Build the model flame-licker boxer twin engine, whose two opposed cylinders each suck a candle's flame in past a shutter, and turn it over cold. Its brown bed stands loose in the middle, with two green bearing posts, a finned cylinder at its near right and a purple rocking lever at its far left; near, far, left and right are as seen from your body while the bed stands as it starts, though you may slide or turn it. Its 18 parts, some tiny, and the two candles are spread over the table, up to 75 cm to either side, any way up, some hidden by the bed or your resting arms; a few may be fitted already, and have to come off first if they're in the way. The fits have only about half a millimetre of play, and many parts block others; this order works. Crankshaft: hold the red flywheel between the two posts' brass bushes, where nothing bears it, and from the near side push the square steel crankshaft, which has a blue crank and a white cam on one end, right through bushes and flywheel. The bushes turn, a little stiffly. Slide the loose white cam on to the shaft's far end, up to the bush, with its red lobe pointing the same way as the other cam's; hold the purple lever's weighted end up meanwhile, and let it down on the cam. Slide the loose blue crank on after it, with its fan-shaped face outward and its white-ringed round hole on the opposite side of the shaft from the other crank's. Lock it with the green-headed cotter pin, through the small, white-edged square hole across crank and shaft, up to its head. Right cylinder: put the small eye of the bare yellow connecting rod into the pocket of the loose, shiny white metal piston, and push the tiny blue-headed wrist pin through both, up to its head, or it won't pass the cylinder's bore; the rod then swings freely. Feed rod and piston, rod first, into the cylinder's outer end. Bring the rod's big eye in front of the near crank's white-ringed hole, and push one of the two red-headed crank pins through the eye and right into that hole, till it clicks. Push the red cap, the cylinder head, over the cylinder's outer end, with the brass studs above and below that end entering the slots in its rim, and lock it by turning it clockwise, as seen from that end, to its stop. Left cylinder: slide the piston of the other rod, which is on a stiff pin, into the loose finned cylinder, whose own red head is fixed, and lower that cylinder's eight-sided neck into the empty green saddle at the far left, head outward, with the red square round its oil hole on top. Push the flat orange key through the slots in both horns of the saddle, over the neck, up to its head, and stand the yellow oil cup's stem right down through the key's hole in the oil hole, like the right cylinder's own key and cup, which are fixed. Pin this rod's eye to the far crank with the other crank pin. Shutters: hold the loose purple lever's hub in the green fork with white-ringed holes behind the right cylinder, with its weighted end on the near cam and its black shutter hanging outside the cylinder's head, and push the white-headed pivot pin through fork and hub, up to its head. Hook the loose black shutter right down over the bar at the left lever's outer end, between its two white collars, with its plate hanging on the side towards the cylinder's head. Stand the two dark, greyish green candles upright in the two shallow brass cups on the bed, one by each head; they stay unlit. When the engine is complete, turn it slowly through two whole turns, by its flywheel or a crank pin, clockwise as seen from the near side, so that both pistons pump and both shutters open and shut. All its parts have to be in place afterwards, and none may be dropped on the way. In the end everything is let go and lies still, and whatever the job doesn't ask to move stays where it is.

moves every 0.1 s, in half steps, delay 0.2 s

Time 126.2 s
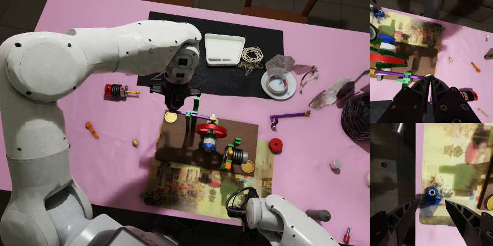C571 R553732244499600499510501600050e592625191 L490690324485596475401485503000e442588303

hold
hold
hold
hold
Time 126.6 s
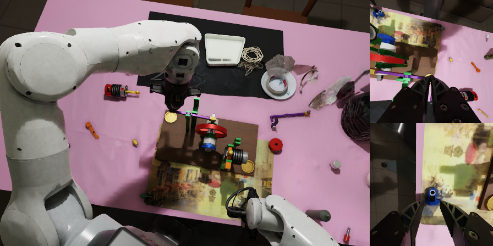C571 R553732244499600499510501600031e592625191 L490690324485596475401485503000e442588303

R500512500499500498500
R501522502501502497500
R498528501
R498528496
R498522496
R497518499
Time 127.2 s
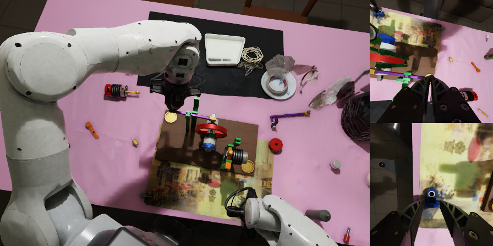C571 R553737244500600500511500599031e592627193 L490690324485596475401485503000e442588303

R497512499
R497508499
hold
hold
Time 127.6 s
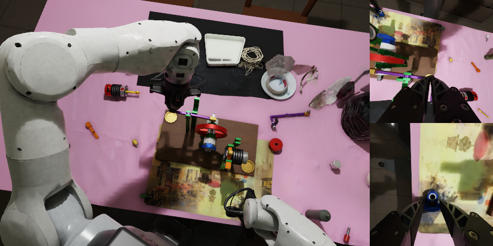C571 R553739244500600500511500599031e592628194 L490690324485596475401485503000e442588303

R498500501500500500469
R498500501500500500469
R498500501500500500482
R500500500500500500481
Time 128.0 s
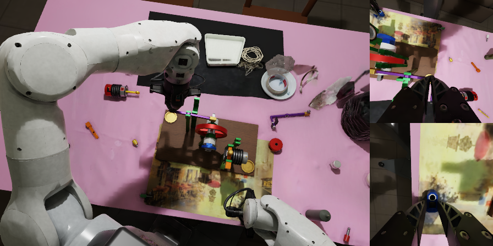C571 R553739244500600500511500599020e592628194 L490690324485596475401485503000e442588303

R500500500500500500481
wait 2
R500492500
R500484500
R501470502
R502458504
R502470504
R503488505
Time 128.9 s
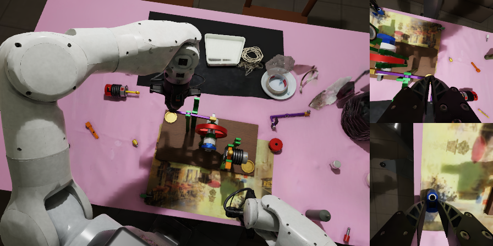C571 R553736243500600499510501599020e592627193 L490690324485596475401485503000e442588303

hold
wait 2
L514502488497496495500e495502503
L551504460492484480500e480512508
L600498427481470460500e456524516
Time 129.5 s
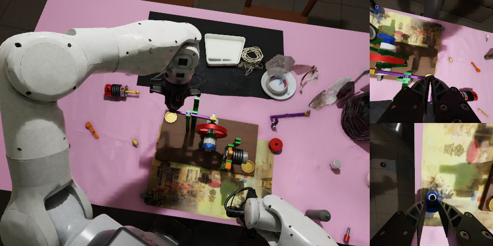C571 R553733244500600500510500599020e592626192 L491690324486596475401486502000e440589304

L630476412473460449500e439538521
L641444415470452443500e427546520
L632416433472446442500e422548514
L609398458476448449500e423546509
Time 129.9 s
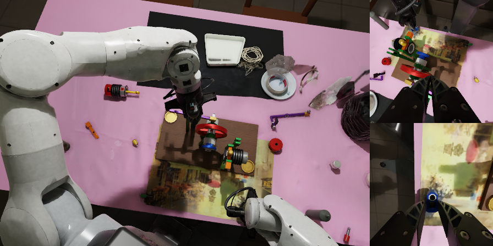C571 R553733244500600500511500599020e592626192 L516685309528588462405518473000e431595306

L577398480479454459500e431544502
L549414495484464470500e445536499
L522448500491478482500e465522498
L508478498496492493500e486510498
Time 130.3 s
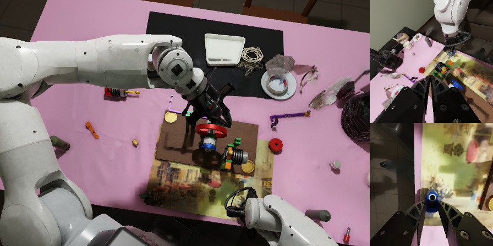C571 R553733244500600500511500599020e592626192 L533666305564569467429537440000e418602308

L501496497
hold
hold
hold
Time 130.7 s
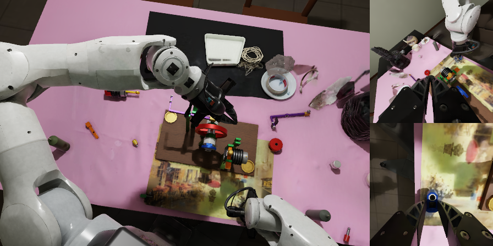C571 R553733244500600500511500599020e592625191 L534663305567567469433538437000e415604307

R499460528506506503490e500490487
R494366582520518517490e497470452
R490286614534522525490e493460422
R496306590534516518490e491468428
R503404539519506506490e494486463
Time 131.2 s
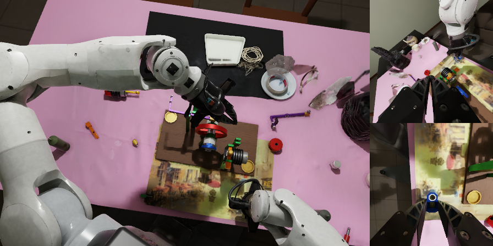C571 R550716253491599507518495598020e592623187 L534663305567567468433538437000e415604307

R504476507
hold
hold
hold
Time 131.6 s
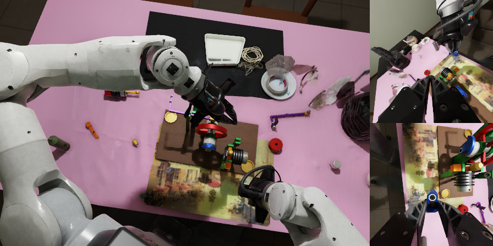C571 R550698261487597518524485596020e591619180 L534663305567567468433538437000e415604307

R495498512504502503490e500502500
R482486539515506510490e502506504
R466470570525512521490e503514505
R461454593533518528490e503520510
R463442605537524532490e504524512
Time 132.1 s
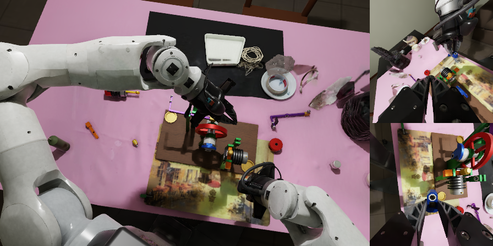C571 R548695267482595527528479594020e591620180 L534663305567567468433538437000e415604307

R472432605538530534490e504524512
R486430598536532533490e503526510
R500436581529530530490e503524510
R507452560519524524490e502520508
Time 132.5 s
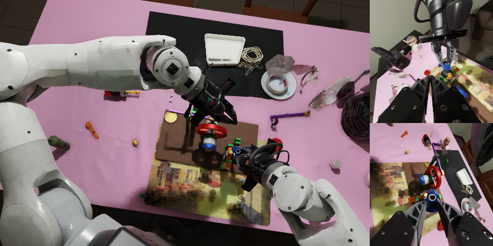C571 R542680289471577557551463577020e591624181 L534663305567567468433538437000e415604307

R507474535510516515490e501514506
R502494512503506505490e500508504
R498504501
hold
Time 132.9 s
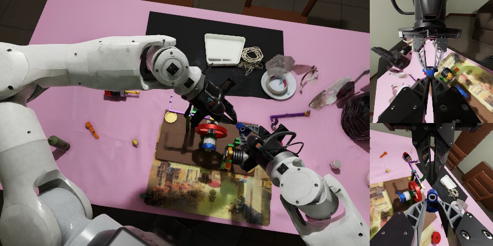C571 R543670300470564571567461564020e592627182 L534663305567567468433538437000e415604307

hold
hold
L500500500500500500531
L500500500500500500531
L500500500500500500522
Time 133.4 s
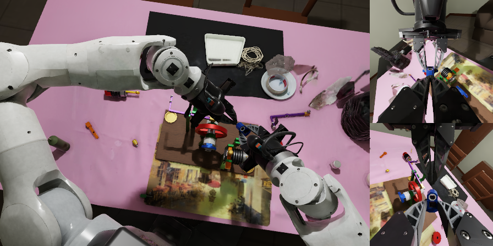C571 R543671300470565570567461564020e592628182 L534663305567567468433538437004e415604307

hold
hold
hold
hold
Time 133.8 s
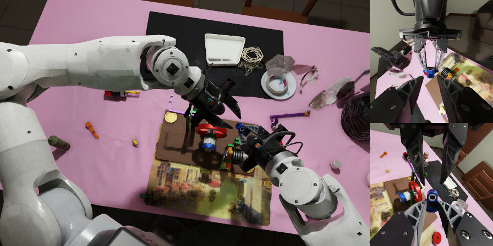C571 R542671300470565570567462564020e592628183 L534663305567567468433538437030e415604307

L504504500
L508508498
L512508496502500499500
L511506499
L508506498
L508506498
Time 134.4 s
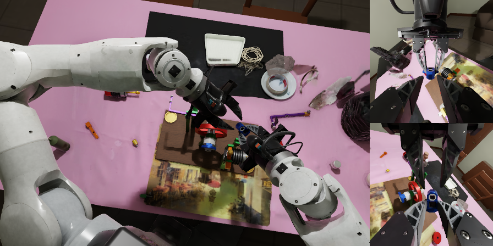C571 R543671300470565570567462564020e592628183 L536664304568567469433538437030e416604308

L508504498
L507504501
L507504501
L507504501
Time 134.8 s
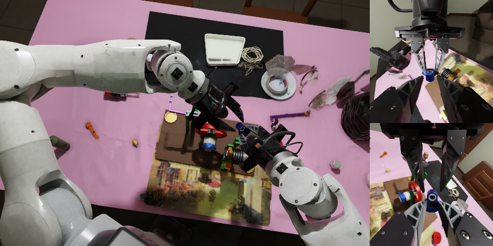C571 R543671300470565570567462564020e592628183 L537665303567567468433538437030e417605308

L509504500
L507506501
L505504502
L505504502
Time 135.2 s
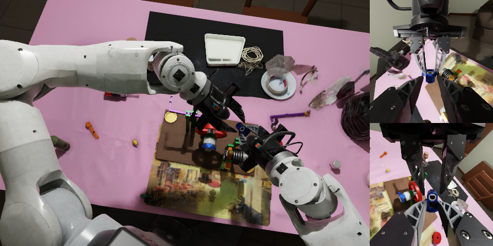C571 R543671300470565570567462564020e592628183 L538666303567567468433538437030e418605309

L507504501
L507504501
L507504501
L505502502
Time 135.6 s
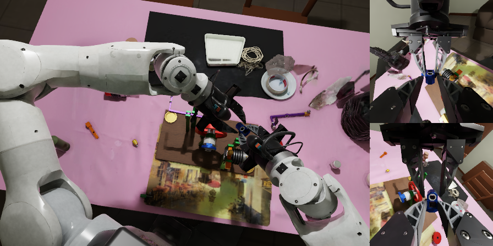C571 R543671300470565570567462564020e592628183 L539667302567567468433538437030e419605309

L505502502
L505502502
hold
L501500502501500497470
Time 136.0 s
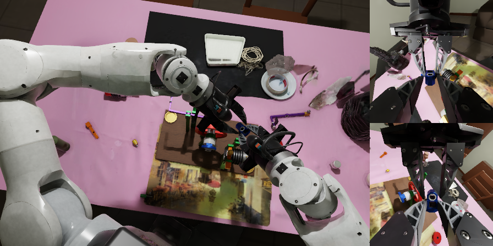C571 R543671300470565570567462564020e592628183 L539668302567567468433538437030e420605309

L502498504501500497470
L501500502500498500481
L501500502500500500481
L501500502502500499481
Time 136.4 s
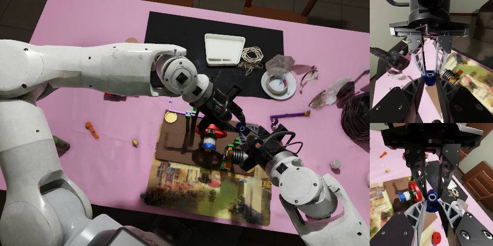C571 R543671300470565570567461564020e592628183 L539668302568566469433539437020e420605309

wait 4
R500500500500500500514
R500500500500500500507
R500500500500500500505
hold
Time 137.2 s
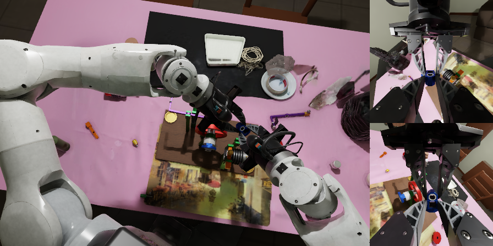C571 R543671300470565570567461564024e592628183 L539668302568566469433539437020e420605309

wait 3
R501498497
R502494495
R505488488
R508484485
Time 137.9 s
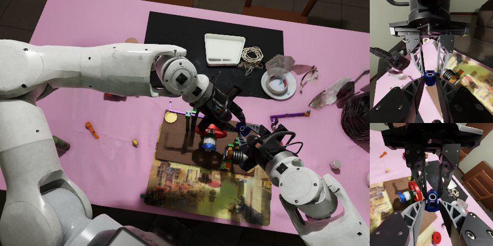C571 R543671300470565570567462564026e592628182 L539668302568566469433539437020e420605309

R511480483
R510480481
R510486488
R504494495
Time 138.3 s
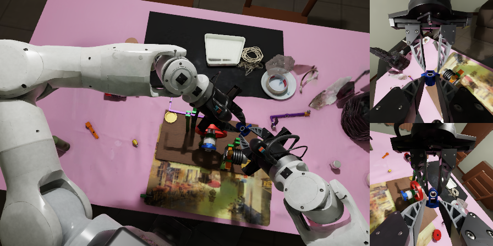C571 R544667296470565570567462564026e591627179 L539668302568566469433539437020e420605309

hold
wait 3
L501504502504506503490e512494501
L502516508515522510490e537480501
L496534522529542521490e572462499
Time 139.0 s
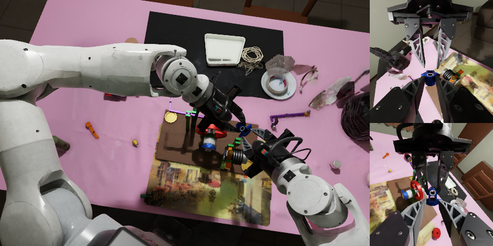C571 R544667296470565570567462564026e591627177 L540668302568567468432540438020e423603309

L484544547544554533490e597450492
L468542580557560544490e611444480
L456522606564562552490e616446466
L452496624562554553490e605452459
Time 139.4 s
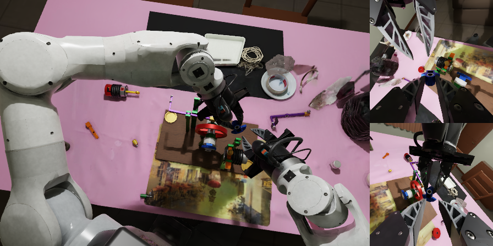C571 R544667296470565570567462564026e591627177 L536675308543584468410536473020e435597308

L458472614554538546490e583464461
L472470580536522531490e550478471
L491484534515508512490e520490487
L497498511
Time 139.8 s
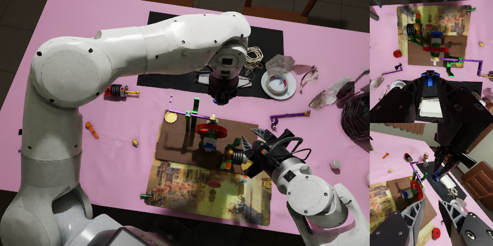C571 R544667296470565570567462564026e591627177 L527673331502600499402502517020e454589301

hold
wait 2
L500538504e508514507
L502620508e523548522
L496688497e533578532
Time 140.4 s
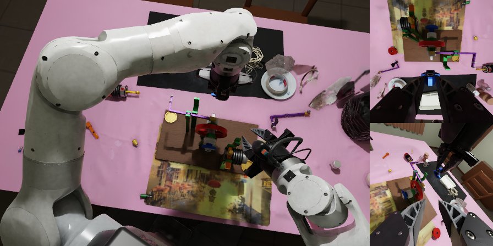C571 R544667296470565570567462564026e591627177 L527674332501600501402501518020e457590300

L487670484e529572525
L490584485e513536511
L497520495
hold
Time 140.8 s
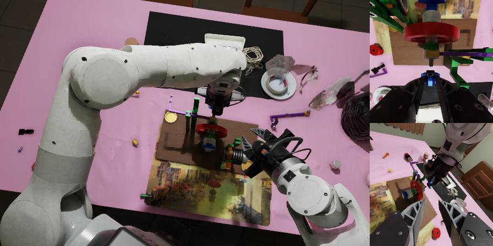C571 R544667296470565570567462564026e591627177 L527702332501600501402500518020e461600304

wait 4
L497500495
L497500490499502503490
L497500490
L500500491
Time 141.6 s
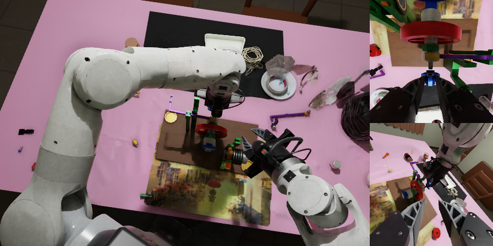C571 R544667296470565570567462564026e591627177 L526703332500600501402500518020e461601305

L499500489
L498500488
L499500489
L500498491
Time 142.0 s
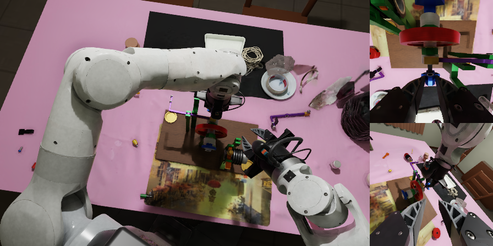C571 R544667296470565570567462564026e591627177 L526703330499600501402499518020e461600305

L499498489
L497500490
L498500492
L498500492
